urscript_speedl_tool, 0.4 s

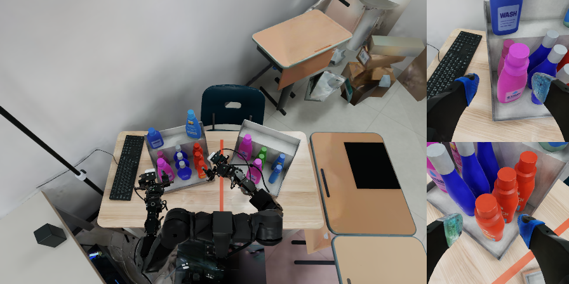R -50 1138 542, -68 50 53, 62 0 79, 59. L -290 1066 465, -19 40 90, 98 2 20, 60. Camera 1345, -1 86 51, 100 2 0

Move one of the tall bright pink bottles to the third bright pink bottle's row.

speedl(in_tool([-0.020, 0.031, -0.117, -0.24, 0.07, 0.11]), a=5) # right
rq_move(88) # right
speedl(in_tool([-0.012, 0.041, 0.035, 0.08, -0.06, -0.05]), a=5) # left
rq_move(88) # left
